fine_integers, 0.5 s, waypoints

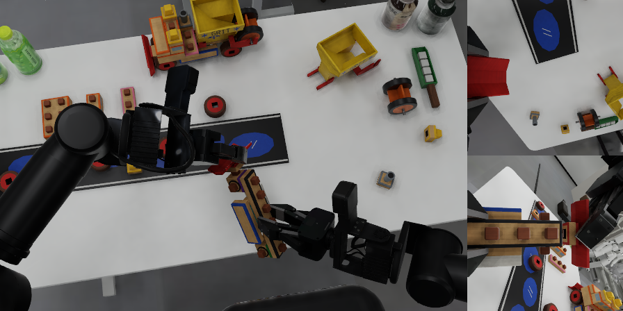R 312 -45 154, 50 79 -35, 63 -62 -48, 31. L 424 9 222, 0 -62 -78, -30 -75 60, 44. Camera 140 51 1113, 30 -5 -95, -16 -99 0
31151,-4513,15353,-20310,-4799,-10357,3128,42368,883,22172,24447,-3707,1249,4365

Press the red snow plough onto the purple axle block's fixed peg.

31118,-4516,15295,-20310,-4788,-10359,0,41999,1035,21802,24460,-3710,1245,0
